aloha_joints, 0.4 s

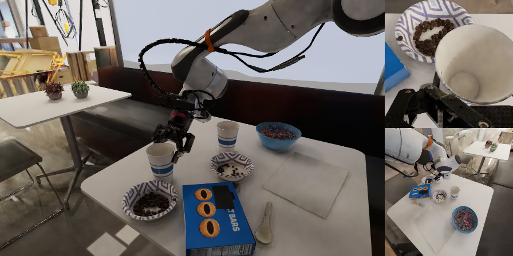R joints -6 62 3 -67 48 115 58, 739 106 77, 0 70 -72, 100 -1 0, 82. Camera 331 519 444, 53 -74 -42, -82 -57 -1
[-0.105, 1.080, 0.047, -1.171, 0.834, 2.014, 1.014, 0.94]

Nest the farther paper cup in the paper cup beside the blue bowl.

[-0.125, 0.890, 0.023, -1.296, 0.817, 1.938, 1.043, 0.94]
